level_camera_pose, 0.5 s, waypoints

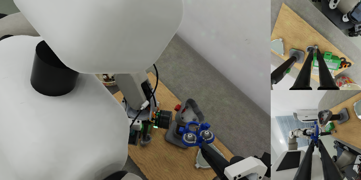R 144 606 267, -41 26 87, 6 96 -26, 7. L 17 745 365, 6 97 -23, -96 12 26, 3. Camera 819, 0 83 56, 100 0 0
R536651317459526587506596474007 L504686341506597477404512526003

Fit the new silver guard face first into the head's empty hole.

R535651318459526587506596474000 L504683348507596473409517537000
